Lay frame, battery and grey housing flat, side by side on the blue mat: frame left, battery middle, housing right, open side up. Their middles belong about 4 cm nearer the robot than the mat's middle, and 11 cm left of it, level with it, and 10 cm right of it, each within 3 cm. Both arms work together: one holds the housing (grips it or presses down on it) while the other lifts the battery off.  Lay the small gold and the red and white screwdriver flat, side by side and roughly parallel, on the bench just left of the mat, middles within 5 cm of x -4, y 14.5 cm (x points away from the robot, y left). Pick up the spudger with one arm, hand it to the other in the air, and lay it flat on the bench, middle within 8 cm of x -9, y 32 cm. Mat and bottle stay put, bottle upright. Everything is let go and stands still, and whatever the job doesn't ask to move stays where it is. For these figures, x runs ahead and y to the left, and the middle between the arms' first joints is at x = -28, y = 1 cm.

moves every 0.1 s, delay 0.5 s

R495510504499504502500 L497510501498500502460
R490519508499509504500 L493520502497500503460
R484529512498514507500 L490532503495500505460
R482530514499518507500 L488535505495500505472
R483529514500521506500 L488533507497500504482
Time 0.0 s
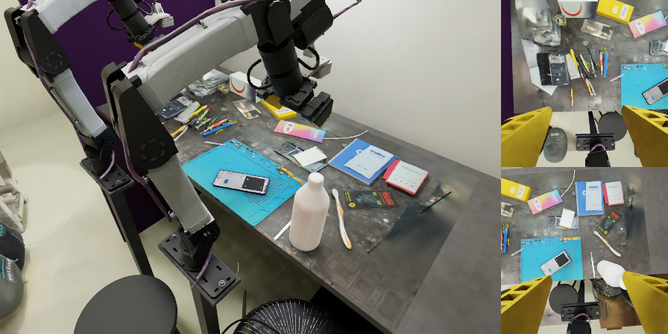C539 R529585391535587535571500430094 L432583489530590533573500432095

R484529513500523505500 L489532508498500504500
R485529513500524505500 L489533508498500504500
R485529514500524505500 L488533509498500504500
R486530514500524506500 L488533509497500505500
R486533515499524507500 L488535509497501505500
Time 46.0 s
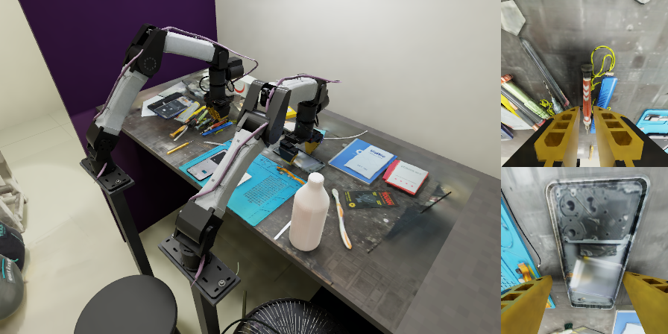C539 R547658443496600496573506568094 L474650502496600499576502435018

R499500502 L500509500
R498502501 L499510500
R498501500 L499508500
R498501500 L500505501
R497501500 L500504500
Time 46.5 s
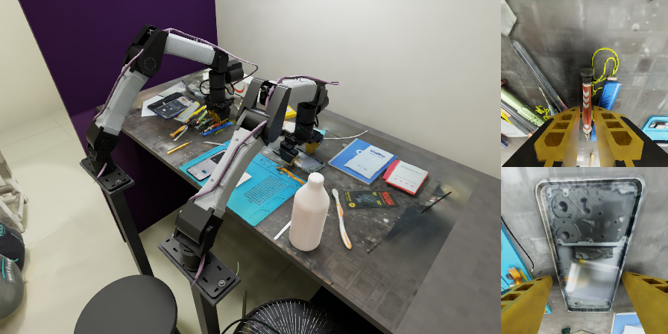C539 R548658445498600499573502569094 L474652502498600500576502435018

R497501499 L499504500
R497501499 L499504500
R497500499 L499504500
R497500499 L499504500
R497500499 L498503499
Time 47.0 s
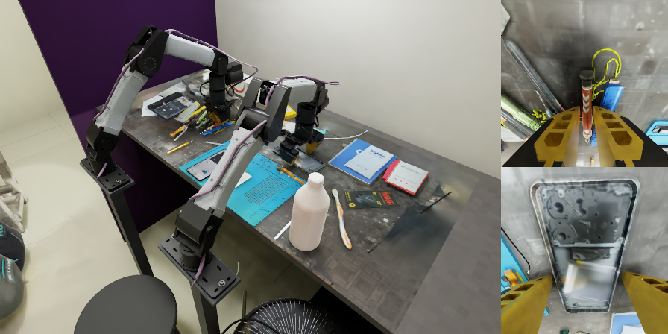C539 R548658445499600500573501569094 L474654502498600501576502435018

R497500499 L499502499
R497500499 L499501499
R497500499
R497500499
R498500499
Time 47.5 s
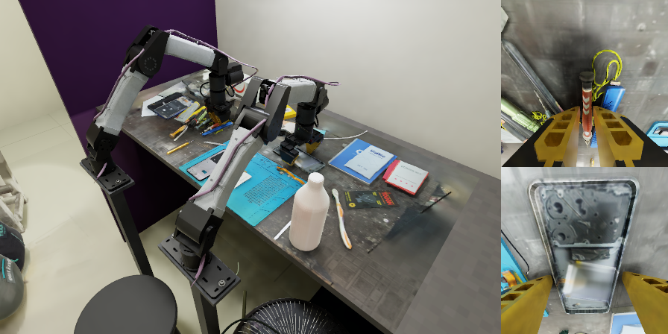C539 R548658445499600501573500569094 L474655502498600501576502435018

R498500499499500501474 L500501499499501500482
R498500499499501501474 L500501499499501500482
R498500500499501500486 L500501500500501500488
R499500500500501500493 L500500500500501500488
R500500499500500500493 L500500501500500500488
R500500499500500500493 L500500500
hold
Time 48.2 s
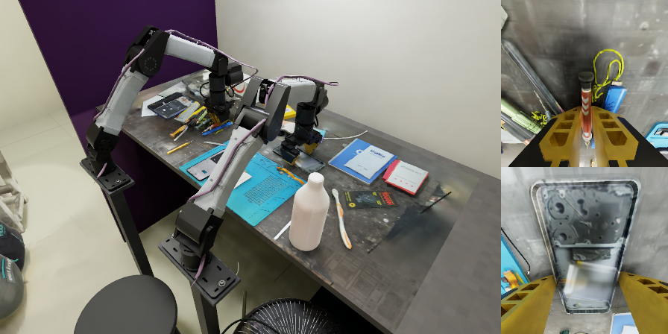C539 R548658445499600501573500569079 L474655502498600501576502435012

hold
R500489500 L500490501
R500478499 L500479501
R499465498500501500490 L500466499
R501454500 L499455498
R497457495502510499490 L493458487
R491464487502517499490 L487463476501501499490
R485474480501523499490 L483469466
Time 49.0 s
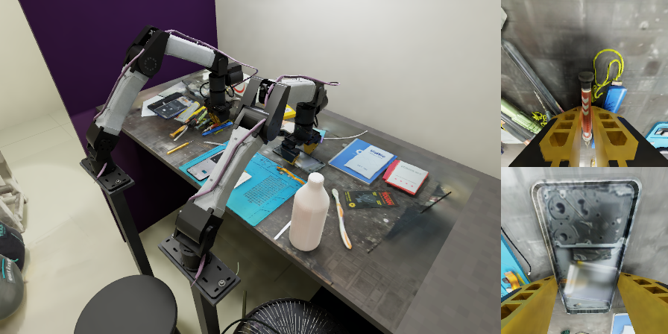C539 R547658445499600500573501568076 L474655502498600501575502434012

R484477479503526497490 L484474463502501497490
R488480485506527494490 L488480463504501495490
R491483489508528493490 L491484465505500494490
R493486492509528492490 L492486467505499494490
R494487492509529492490 L494486469505499493490
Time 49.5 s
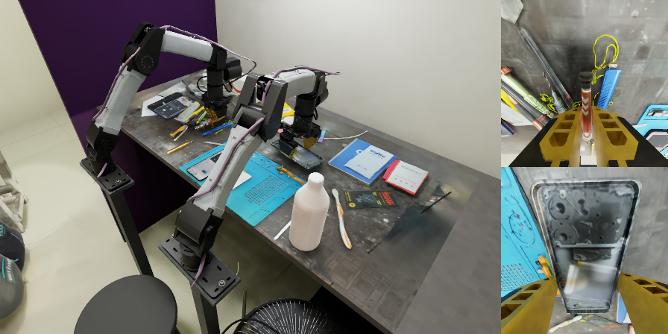C539 R543650440496600496579506561076 L470648499495600498575503434012

R494488492509529492490 L494487470505499493490
R494487492509529492490 L493488469505499493490
R494488492508529493490 L492488468505499493490
R493488492508529493490 L492489468504498493490
R493489492508529493490 L493495470504498494490
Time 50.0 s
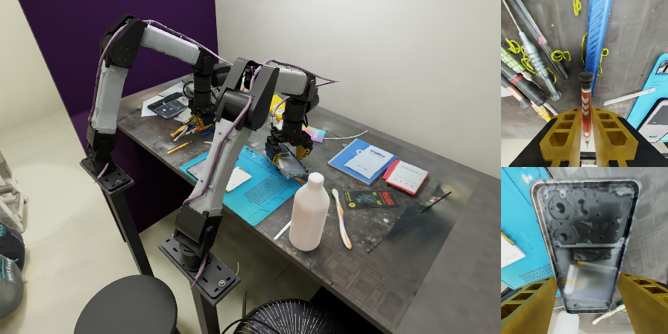C539 R532648427494600492594508533076 L461647482493600497573503431012

R491490491508528493490 L495502473504498494490
R492490491508528493490 L499509483503498494490
R492490491508529494490 L504512492503497494490
R493491491507529494490 L509509500503497493490
R492492491507529494490 L511506502503498493490
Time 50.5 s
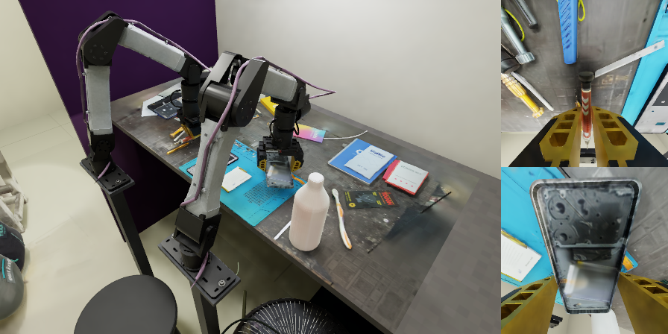C539 R523648415496600493600504497076 L454648467494600499571503430012

R491493491507529494490 L510502502503498494490
R491493490507529494490 L508499501502498496490
R493498493507528494490 L505499500502498497490
R497502497507526494490 L505498499501499497490
R500503502507521495490 L504498499
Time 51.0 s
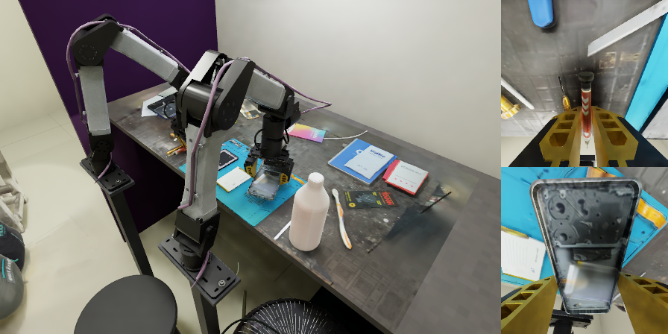C539 R514649406497600494593501464076 L451655462495600499572503430012

R505505508508515495490 L504498499
R508504512508510494490 L503498499
R510504514508507494490 L503498499
R511502515508505494490 L503498499
R511501515507504495490 L502498500
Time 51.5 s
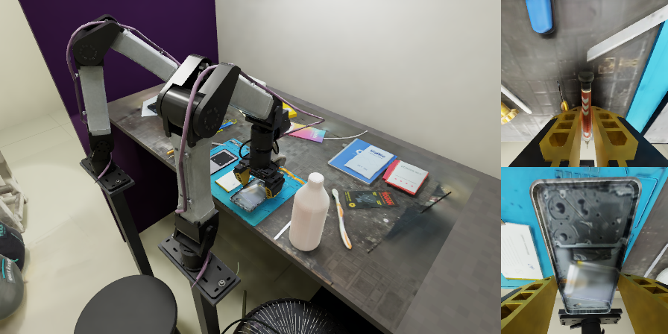C539 R507651397497600493578498437076 L452655462497600500572502431012

R510502514507502495490 L502498500
R510503513506502496490 L502498500
R509505511505501496490 L502498500
R509503512505501497490 L502498500
R509502512505501497490 L501498501
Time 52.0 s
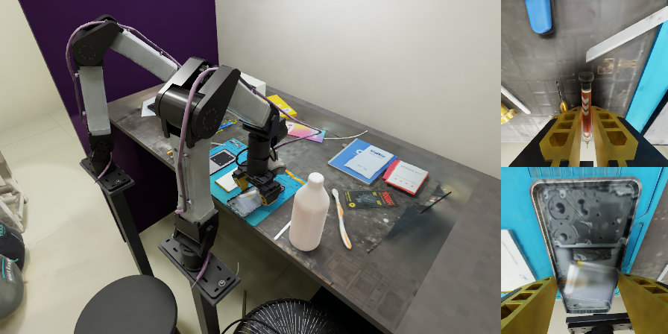C539 R506655397498600495572498431076 L452655462497600500573502431012

R509501511505501497490 L501498501
R509501511504501497490 L501498501
R508501511504501497490
R508501511504501497490
R508501510504500497490
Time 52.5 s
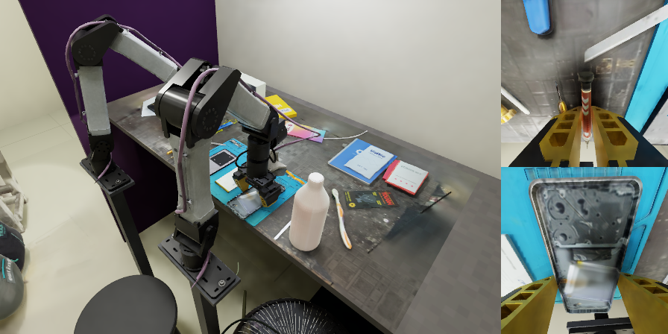C539 R506656397499600496571498430076 L452655462498600501572502431012

R507500509504500497490
R505498506503500498490
R505498505
R504498505
R504498505
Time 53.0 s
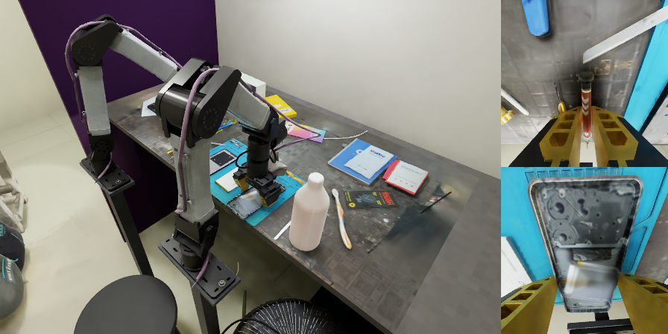C539 R507657398499600497571498430076 L453655462499600501572501431012

R504498505
R504498505
R502498501
R501498500
R501498500
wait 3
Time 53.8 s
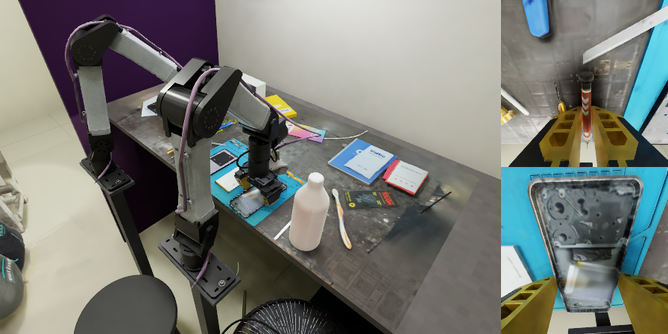C539 R508657400501600499571499430076 L453655462499600501572501431012

hold
hold
hold
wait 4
R499500498
R499500498499500501514 L499500500500500501514
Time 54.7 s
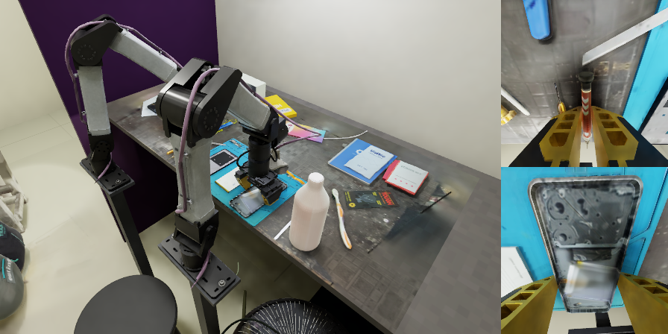C539 R508657400501600500571499430076 L453654462499600501572501431012

R499500498499500501514 L499500500500500500509
R499500499499500500511 L499500499500500500507
R498500498
R498500498
R499500497 L499502499
R499501497 L499502499
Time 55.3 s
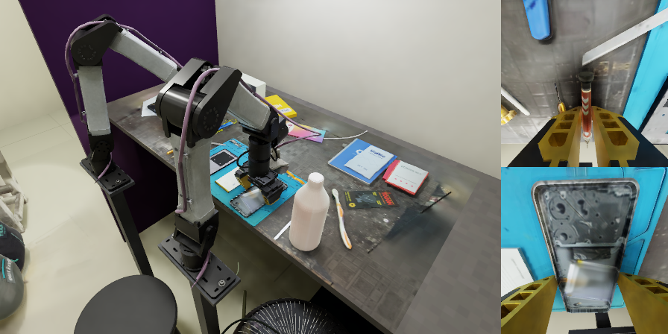C539 R508657401502600501571499430083 L453654462499600501572501431018

R499500498 L499502500
R498500498 L499502500
R498488498 L499489500
R499475498 L499477499
R504464498497499502500 L500469499502506496500
R508460496495498504500 L502466500504512490500
R517471489492497507460 L502469498505517487507
R523484480489496509460 L502475496505519487507
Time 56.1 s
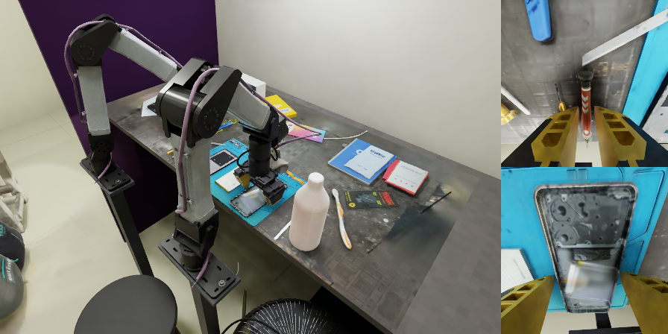C539 R508657401502600501571499430088 L453654462500600501572501431021

R527497475487494511460 L504481493504521488500
R528503474487493512474 L507483492504522487500
R528503473488492512484 L512483491505522485500
R529502471489491511500 L516483490505522484500
R526506468489491510500 L519484488506523483500
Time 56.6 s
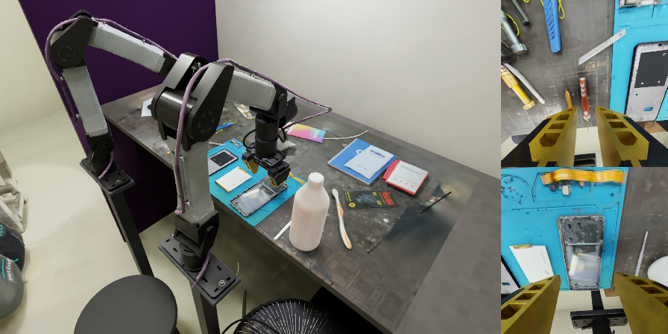C539 R514642402502600501571499429060 L454642462511599506566497425025

R522510466488490511500 L522485487506523483500
R515521471490491509500 L523486485506523483500
R510528477492493507500 L525485485506523482500
R504524486495494505500 L526486485506523481500
R500519492497496504500 L527486485506523480500
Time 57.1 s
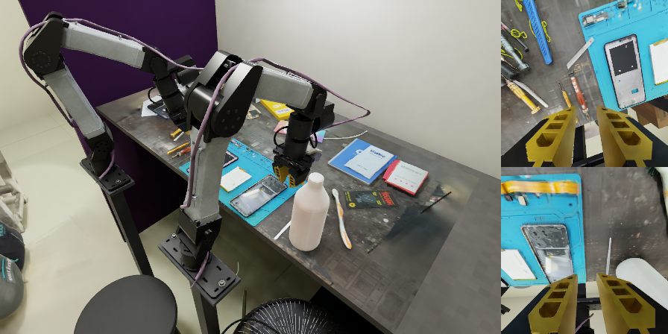C539 R530640393492599490573499431025 L456633458530595506544492410027

R498514495497496504500 L523488489505517484500
R496513495497497504500 L523489490505516485500
R495512495497498504500 L523490491505515485500
R496512495497498504500 L522492490505515486500
R496511496497499504500 L519492492504512488500
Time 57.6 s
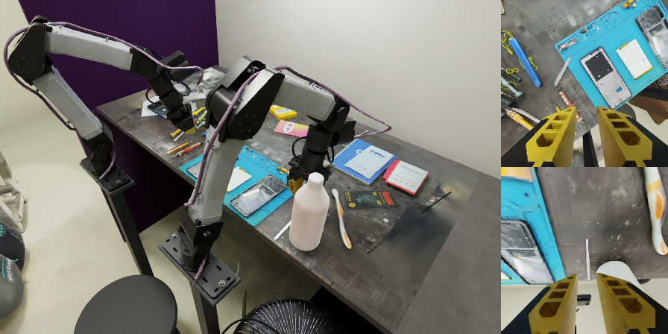C539 R536644386487598483576499435025 L462629453546589502521492403027

R498507497498499502500 L518493494503511489500
R499503498 L518495495503510489500
L518497495503511489500
L518498495503511488500
L518498495503511488500
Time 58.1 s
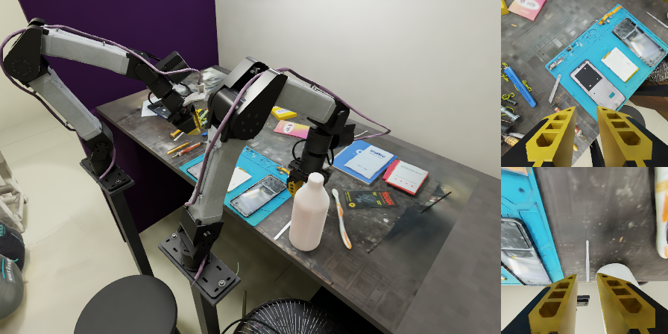C539 R535646385485597482577500437025 L467627449557582497502494400027

L516499497503509490500
L513498498502507493500
L512497499502505494500
L510497499501504495500
L509498500501503496500
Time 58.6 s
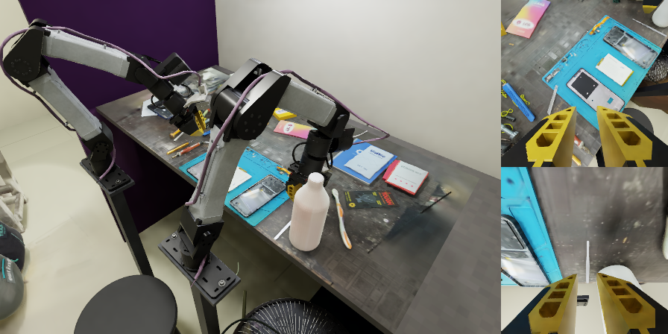C539 R535647384484597480578500437025 L470627447564577493493497400027

L508498500501503496500
L506499500501502497500
L504498500
L502500500
hold
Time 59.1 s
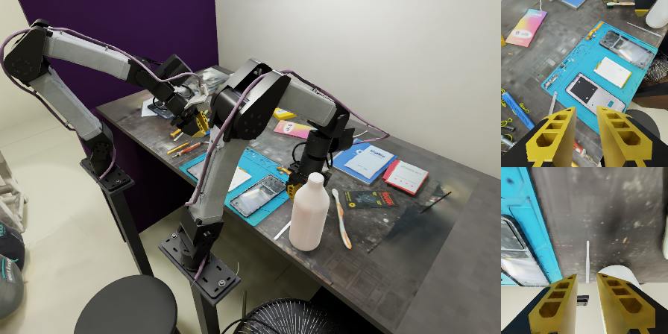C539 R535647384484597480578500437025 L472627446566575491489498401027

hold
hold
hold
hold
R501508499
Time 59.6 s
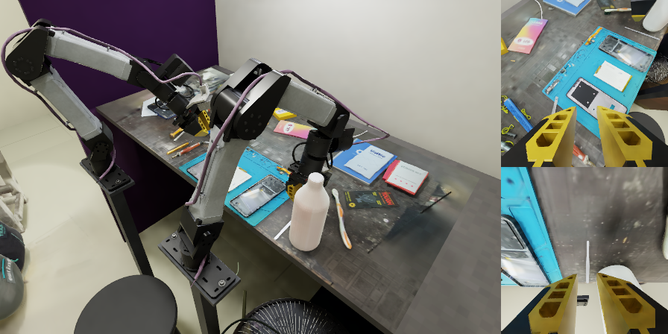C539 R535647384484597480578500437025 L474626446568572491487500401027

R501515498
R502518498
R503518499
R504518501
R503518501
R502518501499500501500
R501515500
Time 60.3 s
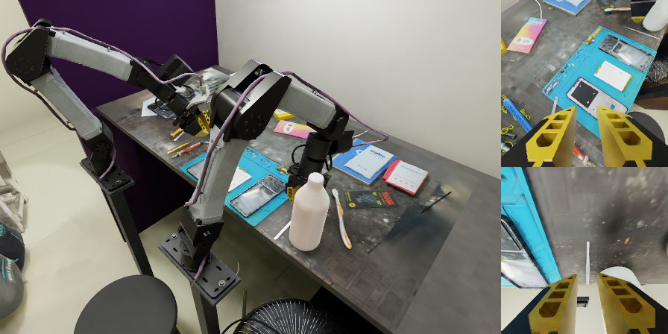C539 R534650383484597480577500437025 L474627446568572491487500401027

R501515500
R500515500
R500516500
R500514499
R500511499
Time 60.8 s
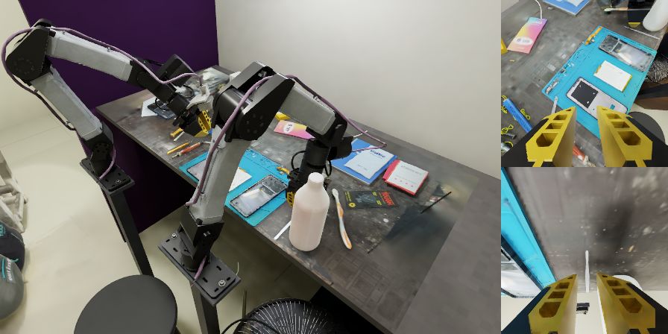C539 R535653384486597481577499436025 L474627446568572491487500401027

R500508500
R500507499
R499507499
R499506499
R500504499
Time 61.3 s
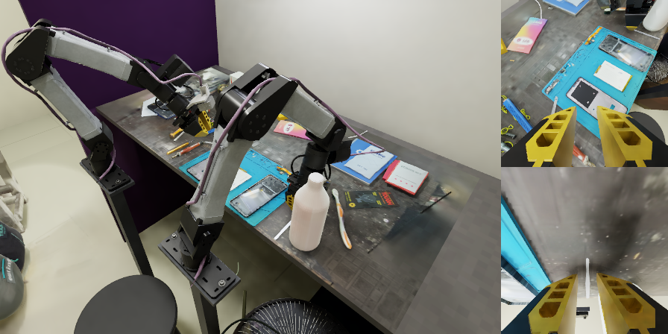C539 R535656384486597481577499436025 L474627446568572491487500401027

R500503500
R500503500
R500503500
R500503499
R500503500
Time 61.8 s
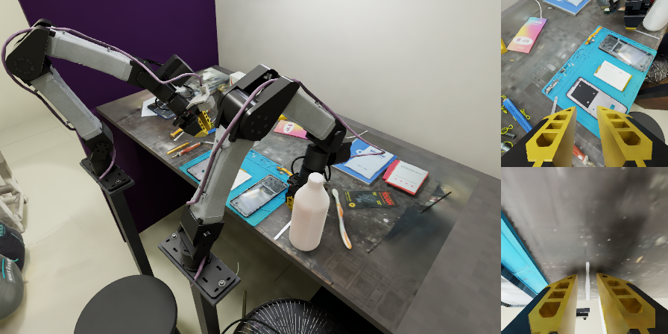C539 R535657384485597481577499437025 L474627446568573491487500401027

R500503500
R500503500
R500503500
R500503500
R500503500500500501481
R500503500500500501481
R500503500500500500492
R500501500
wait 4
R500491500
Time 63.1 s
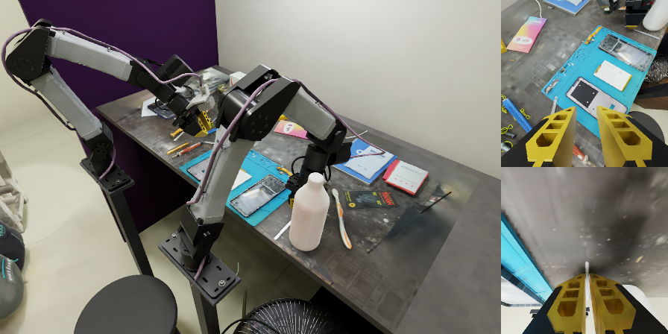C539 R535657384485597480577499437004 L474627446568573491487500401027

R500481500
R500467501
R500453501
R496445507501506499500
R490442511501512499500
R480449519501517499500
R472457528501520500500
R465468535501521501500
R465473538502523501500
R467476538502524500500
R469478539502525499500
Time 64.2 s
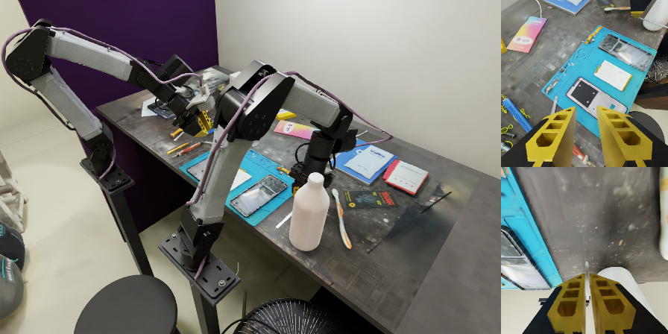C539 R536647385484597480573498432004 L474627446568573491487500401027

R469479540503526499500
R469480540503526499500
R469481540502526500500
R470481541502526500500
R471482542502525500500
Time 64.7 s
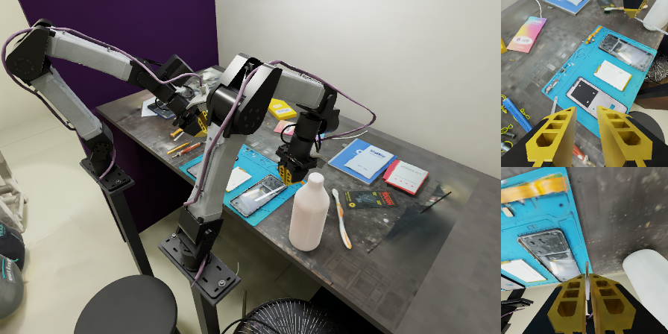C539 R525641400480596483555497417004 L474627446568573491487500401027

R470485540502525501500
R470486540501525501500
R471486540502525501500
R480487531502520500500
R482487528503518500500
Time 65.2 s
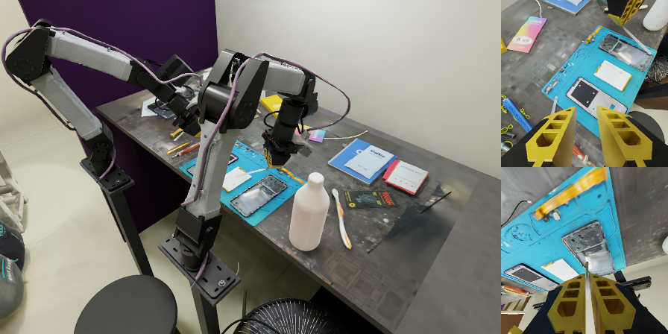C539 R515638414478597489534497406004 L474627446568573491487500401027

R484487526502516500500
R484487527503515500500
R485487524503512500500
R487488520503511500500
R489488518503509500500
